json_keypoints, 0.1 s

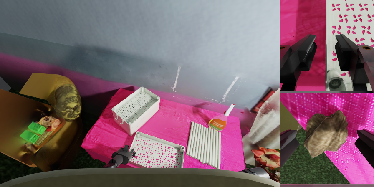R 242 -413 12, 0 0 -100, 58 -82 0, 78. L 478 75 41, 54 -19 -82, -33 -94 0, 30. Base. Camera 118 1 977, 70 0 -72, 0 -100 0
{"right": {"points": [242.5, -412.9, 132.0, 214.1, -373.0, 12.0, 270.3, -452.8, 11.9]}, "left": {"points": [413.5, 97.4, 139.2, 470.0, 51.6, 40.6, 486.6, 98.4, 40.8]}, "base": [0.0, 0.0, 0.000]}

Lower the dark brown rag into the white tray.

{"right": {"points": [243.1, -412.2, 131.2, 215.3, -373.7, 11.3, 270.4, -450.7, 11.2]}, "left": {"points": [413.3, 97.4, 139.3, 470.6, 53.4, 40.9, 485.8, 96.3, 41.1]}, "base": [-0.1, -0.2, -0.001]}
